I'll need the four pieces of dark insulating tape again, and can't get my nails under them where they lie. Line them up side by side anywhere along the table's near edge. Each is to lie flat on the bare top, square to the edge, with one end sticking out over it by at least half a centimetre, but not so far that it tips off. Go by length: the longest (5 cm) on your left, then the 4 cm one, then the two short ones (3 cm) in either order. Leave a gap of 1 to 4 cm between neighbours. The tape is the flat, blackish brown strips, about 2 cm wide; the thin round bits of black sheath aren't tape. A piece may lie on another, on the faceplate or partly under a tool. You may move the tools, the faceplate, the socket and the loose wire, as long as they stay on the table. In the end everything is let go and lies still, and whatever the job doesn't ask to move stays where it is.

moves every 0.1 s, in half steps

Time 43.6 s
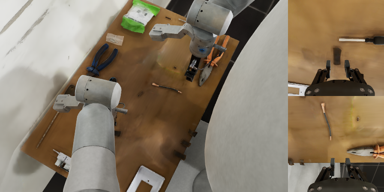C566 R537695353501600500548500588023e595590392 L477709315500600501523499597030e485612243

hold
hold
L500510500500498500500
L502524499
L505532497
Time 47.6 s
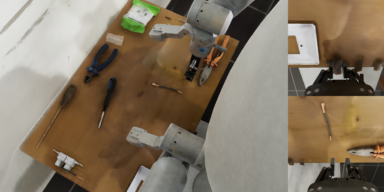C566 R537695353501600500548500588022e595590392 L522717288501600500548500588018e491619224

L499498506
L500498503
hold
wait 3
L500498500500500500514
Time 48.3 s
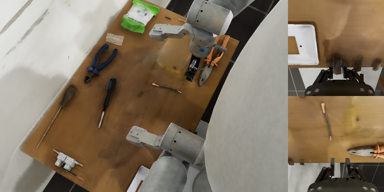C566 R537695353501600500548500588022e595590392 L522717289501600500548500588020e490619224

L500498500500500500505
L500498500
L499496498
L500476500e479486505
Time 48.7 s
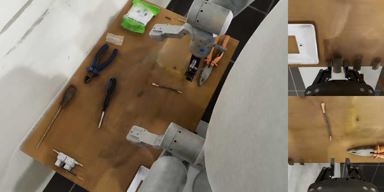C566 R537695353501600500548500588022e595590392 L522716289501600500548500588024e490619224

L498458501e471480504
L489426505
L486406505
L484418512
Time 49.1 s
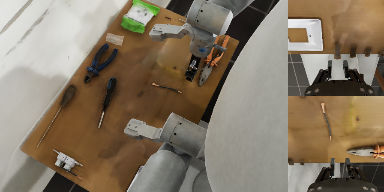C566 R537695353501600500548500588022e595590392 L521701289501600499548500588024e484614223

L482440513
L490470507e472474512
L495490503e479480512
L496498501
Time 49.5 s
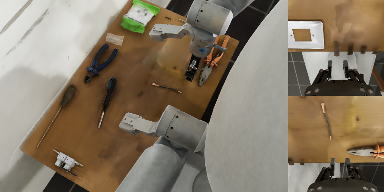C566 R537695353501600500548500588022e595590392 L519696290501600500548500588024e480610225

hold
hold
hold
hold
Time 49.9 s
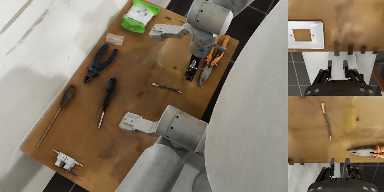C566 R537695353501600500548500588022e595590392 L519696290501600500548500588024e480610225

hold
hold
hold
hold
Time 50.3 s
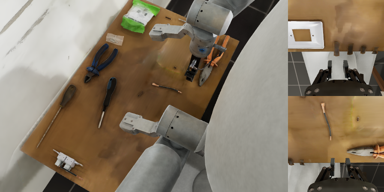C566 R537695353501600500548500588022e595590392 L519696290501600500548500588024e480610225

hold
hold
hold
hold
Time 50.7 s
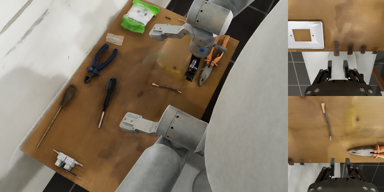C566 R537695353501600500548500588022e595590392 L519696290501600500548500588024e480610225

done
